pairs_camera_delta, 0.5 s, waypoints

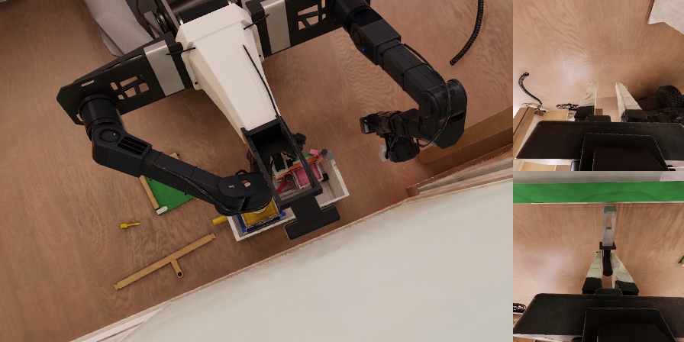R 37 -78 1398, 1 14 99, -94 34 -4, 13. L 332 -141 1311, -10 -12 99, -98 20 -8, 29. Camera 1494, 0 -15 -99

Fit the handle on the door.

R: position x=+3 y=+3 z=+1 rotation rx=+0.2 ry=+0.0 rz=+0.0 grip=-13 | L: position x=+0 y=+0 z=+0 rotation rx=+0.1 ry=-0.2 rz=+0.0 grip=+1
